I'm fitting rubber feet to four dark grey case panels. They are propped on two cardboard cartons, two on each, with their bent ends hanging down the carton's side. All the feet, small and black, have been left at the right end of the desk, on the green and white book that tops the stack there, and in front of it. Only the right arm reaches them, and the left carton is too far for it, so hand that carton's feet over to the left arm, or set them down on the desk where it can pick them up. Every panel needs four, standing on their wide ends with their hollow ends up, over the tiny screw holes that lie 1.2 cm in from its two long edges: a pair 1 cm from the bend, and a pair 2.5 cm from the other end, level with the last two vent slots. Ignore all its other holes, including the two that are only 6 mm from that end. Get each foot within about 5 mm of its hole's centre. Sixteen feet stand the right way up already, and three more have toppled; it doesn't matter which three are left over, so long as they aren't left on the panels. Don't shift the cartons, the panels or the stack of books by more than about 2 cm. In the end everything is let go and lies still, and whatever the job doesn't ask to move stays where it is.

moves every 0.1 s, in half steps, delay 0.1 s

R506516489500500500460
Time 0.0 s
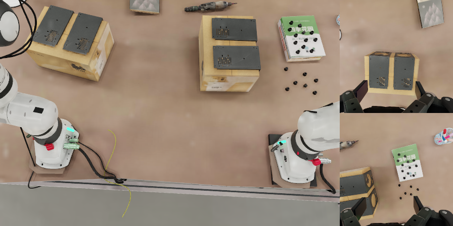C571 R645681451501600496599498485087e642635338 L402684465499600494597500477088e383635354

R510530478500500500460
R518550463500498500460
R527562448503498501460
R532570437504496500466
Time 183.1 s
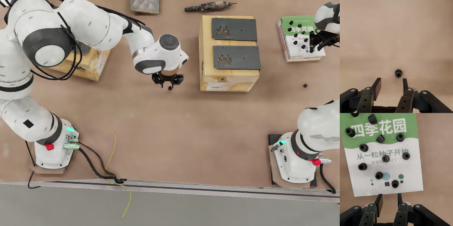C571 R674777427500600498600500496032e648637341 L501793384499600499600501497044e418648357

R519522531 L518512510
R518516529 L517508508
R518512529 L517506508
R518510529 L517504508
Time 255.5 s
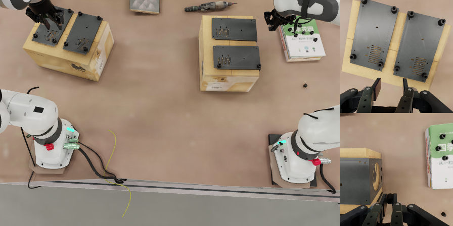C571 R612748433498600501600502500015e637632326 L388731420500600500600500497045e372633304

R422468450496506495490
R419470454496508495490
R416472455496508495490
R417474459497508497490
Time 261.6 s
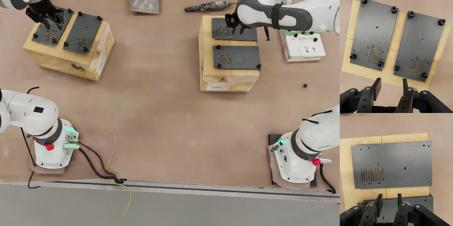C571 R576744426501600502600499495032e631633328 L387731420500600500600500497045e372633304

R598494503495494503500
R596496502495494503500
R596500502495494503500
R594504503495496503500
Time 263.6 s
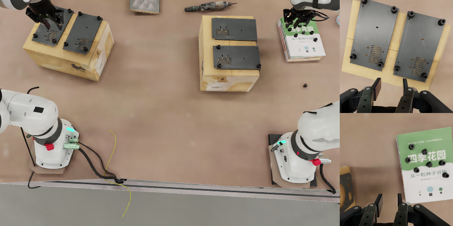C571 R642759445501600500600499495032e641636340 L387731420500600500600500497045e372633304

R576556535
R569560534
R561558531
R546550527
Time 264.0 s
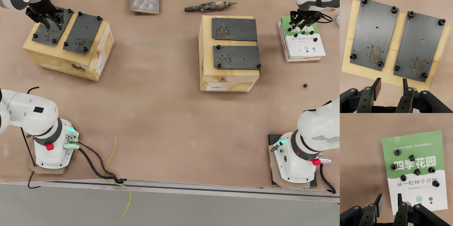C571 R653767449502600500600498495032e643639348 L387731420500600500600500497045e372633304

R532544522
R524538520500496504500
R518532516500496504500
R515526513502496504500
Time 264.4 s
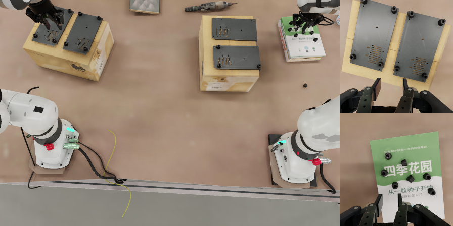C571 R659774451502600499600498496032e645643353 L387731420500600500600500497045e372633304

R509524511503496505500
R507522510503496505500
R506520508501496506500
R505518506501496506500
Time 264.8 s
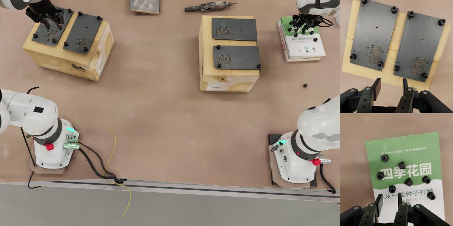C571 R660777452502600499600497496032e646644356 L387731420500600500600500497045e372633304

R503516507501498506500
R503516505
R501512506
R501508506
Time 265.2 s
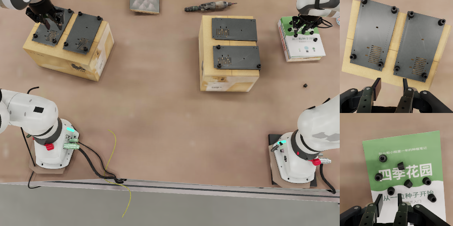C571 R661779452502600499600498496032e646645357 L387731420500600500600500497045e372633304

R501504506
R500502504
R500502504
hold
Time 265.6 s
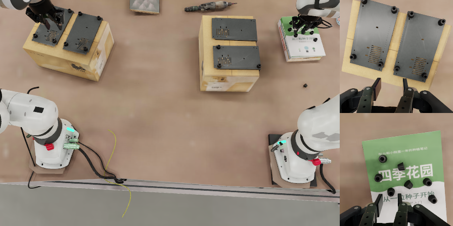C571 R661780453501600499600499496032e646645358 L387731420500600500600500497045e372633304

hold
R496502502
R495500503
R496500500
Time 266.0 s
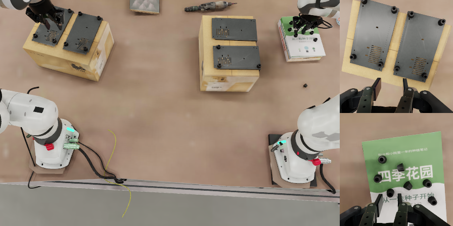C571 R661780453500600500600500497032e647646358 L387731420500600500600500497045e372633304

hold
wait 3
R502510499
R500518500
R499522498
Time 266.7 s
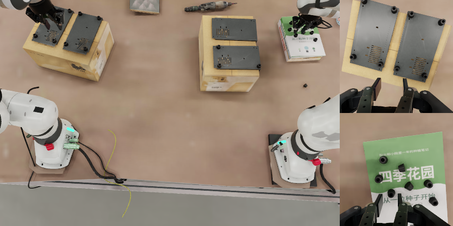C571 R661781453500600500600500497032e647646358 L387731420500600500600500497045e372633304

R499524498
R499522498
R499520498
R499518498
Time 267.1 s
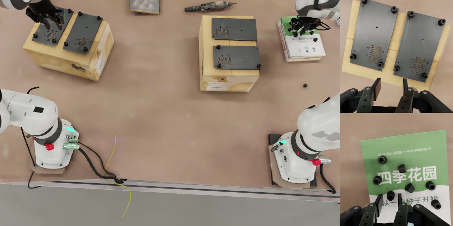C571 R661784453500600500600500497032e647647360 L387731420500600500600500497045e372633304

R499516498
R499512498
R499510498
R499506498
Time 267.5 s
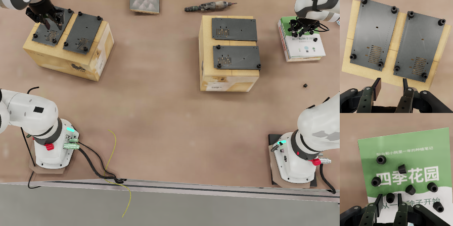C571 R661786453500600500600500497032e647648361 L387731420500600500600500497045e372633304

hold
hold
hold
hold
R499500498500500500468
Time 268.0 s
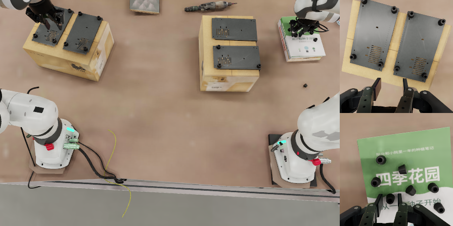C571 R661787453500600500600500497032e647648361 L387731420500600500600500497045e372633304

R499500498500500500468
R499500498500500500470
R499500498500500500480
R499500498500500500484
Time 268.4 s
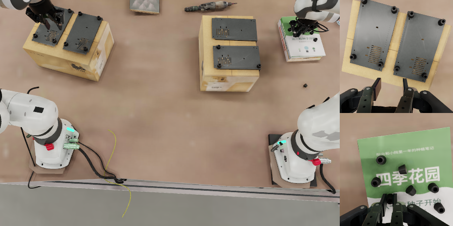C571 R661787453500600500600500497016e647648361 L387731420500600500600500497045e372633304

R499500498500500500485
R501500497500500500485
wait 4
R497480497
R494462496
R482438489
R470418478
R445400457
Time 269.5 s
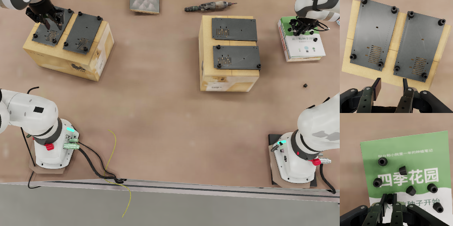C571 R660784454500600501600500497015e647647359 L387731420500600500600500497045e372633304

R426388439
R406388425
R399392414497504497490
R397400411496504495490
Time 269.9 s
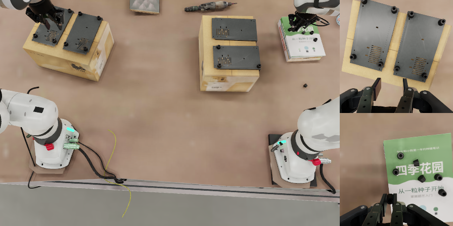C571 R650770450498600502600502499015e644640349 L387731420500600500600500497045e372633304

R400406407496504495490
R404410408496504495490
R408412410497506495490
R417422415497506495490
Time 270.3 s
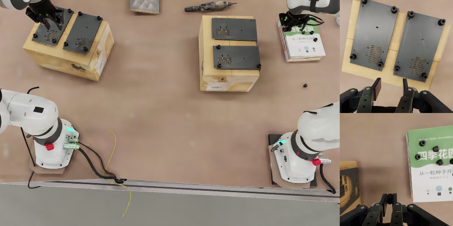C571 R633758440498600501600502500015e640635335 L387731420500600500600500497045e372633304

R424432421497506495490
R432442430496506495490
R434454433496506495490
R433462436497506497490
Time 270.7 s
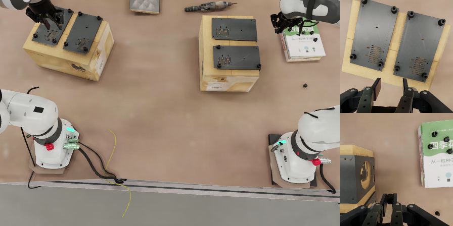C571 R620749431499600501600501500015e638632324 L387731420500600500600500497045e372633304

R428474434497506497490
R425484433497506497490
R430498433497508497490
R439506440497508497490
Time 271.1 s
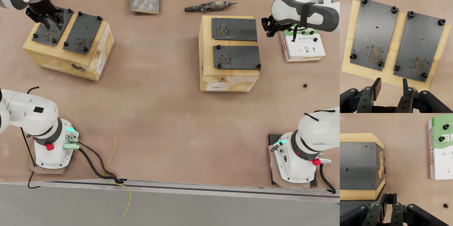C571 R609747424499600501600501500015e637631318 L387731420500600500600500497045e372633304

R453510451498508496490
R466514465499506498490
R476516476502506499490
R481518482502506499490
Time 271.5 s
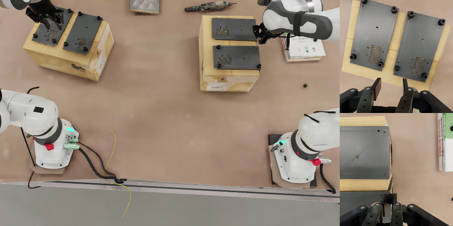C571 R601750418500600499600500500015e636631316 L387731420500600500600500497045e372633304

R485514487502508499490
R487514491502508499490
R489514494502506499490
R489514494500506500490
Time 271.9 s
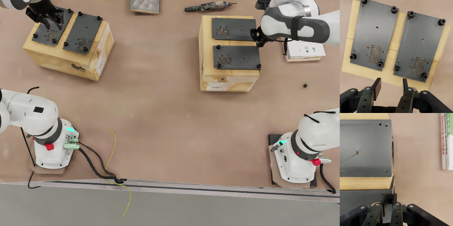C571 R600753416500600500600500500015e636631316 L387731420500600500600500497045e372633304

R489514496499506498490
R490514498499506498490
R491512500500506500490
R492508502500506500490
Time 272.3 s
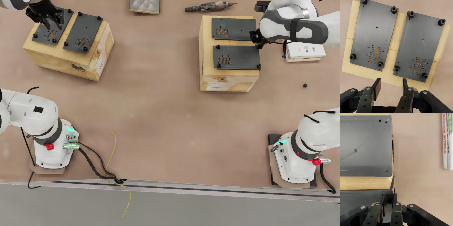C571 R600755415500600500600500500015e636631317 L387731420500600500600500497045e372633304

R492504502500506500490
R492500502
R492500502
R492498502
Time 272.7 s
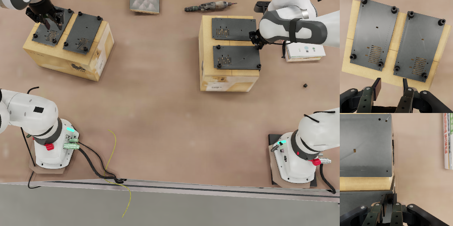C571 R599756415500600500600500499015e636632318 L387731420500600500600500497045e372633304

R494498501
R496498500
R499498503
hold
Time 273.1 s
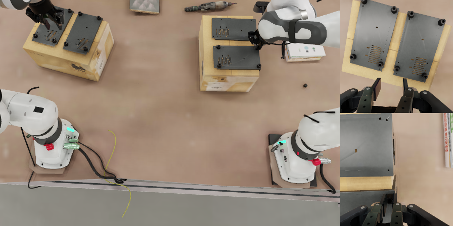C571 R598756415500600500600500497015e635632317 L387731420500600500600500497045e372633304

R502498504
hold
hold
hold
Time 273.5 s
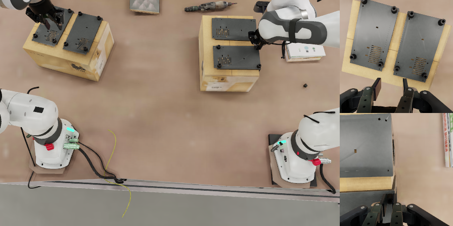C571 R598756415499600500600501497015e636632318 L387731420500600500600500497045e372633304

hold
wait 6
R502500499499500498528
R502500499499500498528
R502500499499500498528
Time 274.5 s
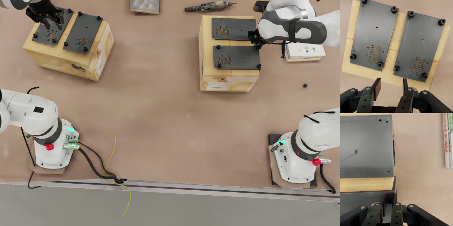C571 R598756415500600500600500497019e636632318 L387731420500600500600500497045e372633304

R501500497499500498520
R501500497500500500511
hold
hold
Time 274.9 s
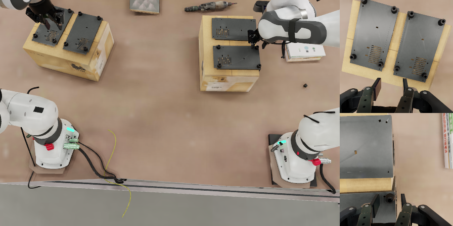C571 R599756416500600500600500497044e636632318 L387731420500600500600500497045e372633304

hold
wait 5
R504480498500500500489
R509462500500500500489
R528442509500500500491
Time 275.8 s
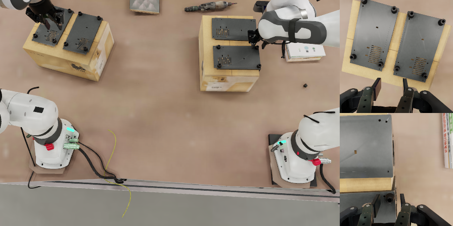C571 R599756415500600500600500497037e636632318 L387731420500600500600500497045e372633304

R549430519
R572438528
R588452534
R596466535
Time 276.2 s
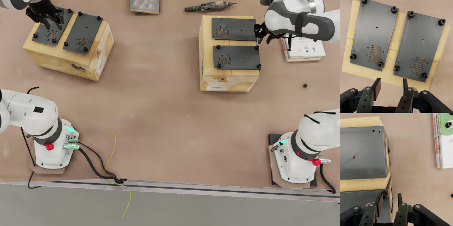C571 R604748418500600500600500495032e637631315 L387731420500600500600500497045e372633304

R598482536
R598490536
R596498537500494500500
R595506538500494500500
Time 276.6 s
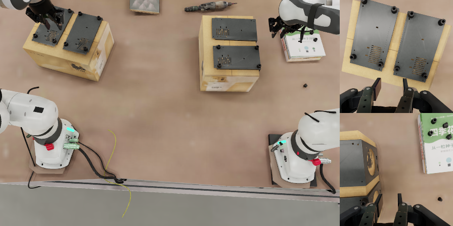C571 R619745422500600500600500494032e639631314 L387731420500600500600500497045e372633304

R594514541499494498500
R593520543499494498500
R592526546500494500500
R591530550500492500500
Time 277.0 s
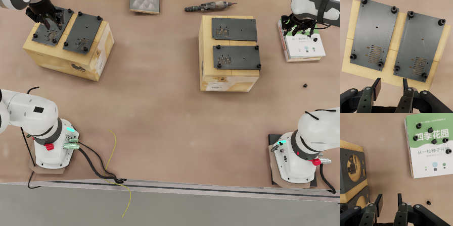C571 R632746426500600499600500494032e640631317 L387731420500600500600500497045e372633304

R592534552502492499500
R591540553504494498500
R591542553504494498500
R590544551504494500500
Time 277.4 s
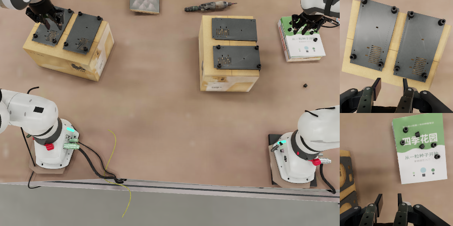C571 R645751430500600498600500494032e642632324 L387731420500600500600500497045e372633304

R591546553504492500500
R592546552504492500500
R591546553504494500500
R589548554504494500500
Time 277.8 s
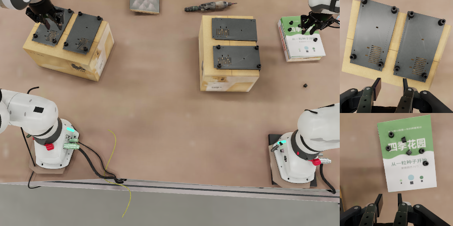C571 R657756435500600498600500495032e644634332 L387731420500600500600500497045e372633304

R589550554504494500500
R586554553504494500500
R583558552503496501500
R578560550503496503500
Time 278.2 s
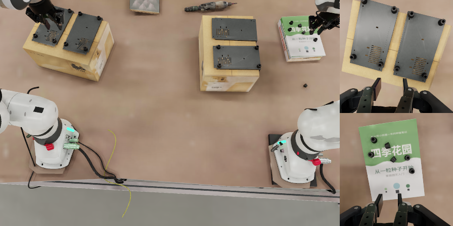C571 R670763439501600498600499495032e646636340 L387731420500600500600500497045e372633304

R568560548505496502500
R557552542505494502500
R544548537505494502500
R533542533505496502500
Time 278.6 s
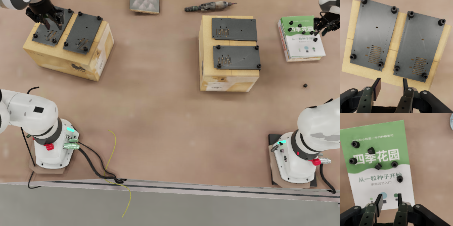C571 R679770442501600497600499495032e649640348 L387731420500600500600500497045e372633304

R527538529505496502500
R523532527505496502500
R522528523505496502500
R518526520507496501500
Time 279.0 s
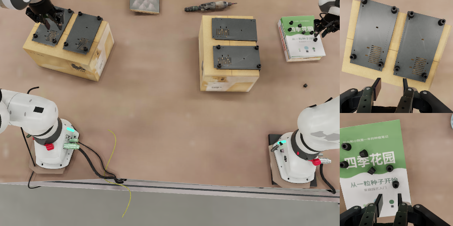C571 R682775444501600497600499495032e650643353 L387731420500600500600500497045e372633304

R516524519507496501500
R515522517507496501500
R512520516505496502500
R512520516505496502500
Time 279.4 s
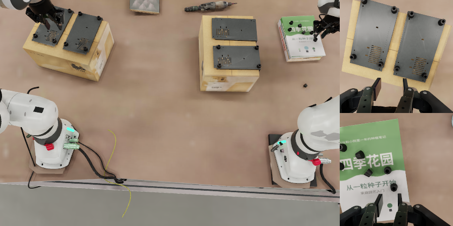C571 R683778445501600497600499495032e651644355 L387731420500600500600500497045e372633304

R512516516505496502500
R512512516507496501500
R510510517507496501500
R510506517507496501500
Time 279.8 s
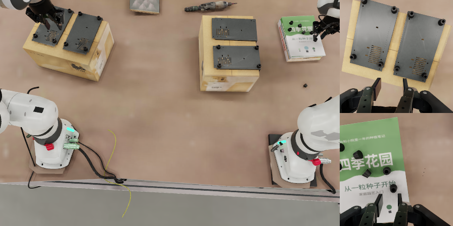C571 R683779445501600497600499495032e651645356 L387731420500600500600500497045e372633304

R509506516507496501500
R509506516505496502500
R509506511
R506506508
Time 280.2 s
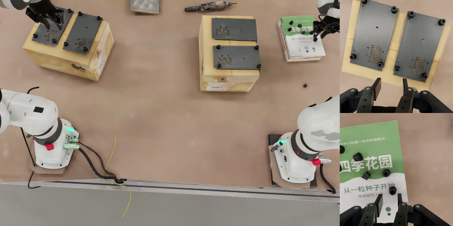C571 R684780446500600499600500496032e651645356 L387731420500600500600500497045e372633304

R503504505
hold
hold
R496498500
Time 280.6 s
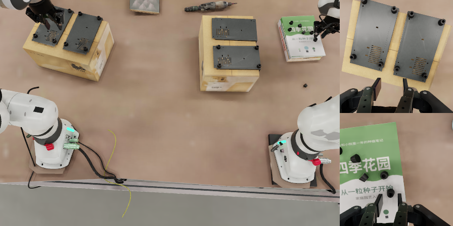C571 R685780447500600500600500497032e652646357 L387731420500600500600500497045e372633304

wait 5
R501508497
R501516497
R501522497
R499526498
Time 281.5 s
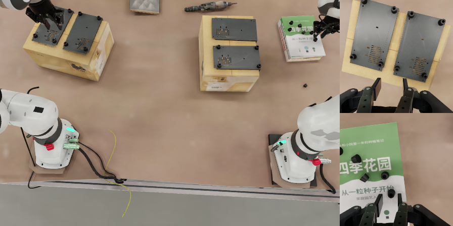C571 R684781447500600499600500497032e652646357 L387731420500600500600500497045e372633304

R500526500
R500526500
R500522500
R500520500
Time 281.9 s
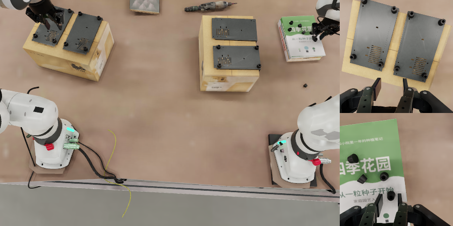C571 R684784447500600499600500497032e652647359 L387731420500600500600500497045e372633304

R500516500
R500512500
R502510499
R502506499
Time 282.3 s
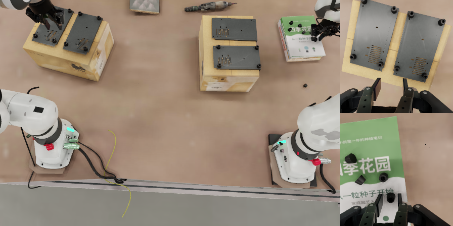C571 R684786447500600499600500497032e653648360 L387731420500600500600500497045e372633304

R502506499
R500504500
R500504500
R500504500
hold
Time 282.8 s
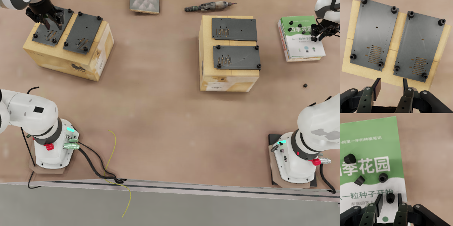C571 R684786447500600499600500497032e653648360 L387731420500600500600500497045e372633304

hold
hold
hold
hold
R499500498500500500468
